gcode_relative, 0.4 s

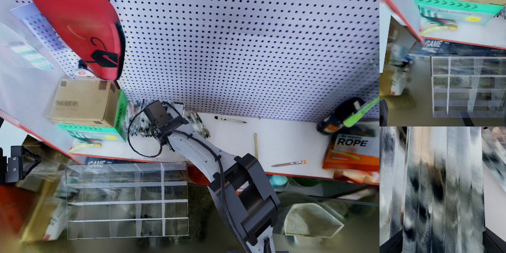R 455 14 62, 54 -2 -84, -13 -99 -5, 57. L 266 358 297, 45 -1 -89, 0 -100 1, 98. Camera 108 -30 706, 48 -2 -88, -5 -100 0

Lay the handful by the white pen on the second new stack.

T1 G91 G1 X0.3 Y-1.4 Z-6.2 A0.4 B0.1 C-0.2 S72.5
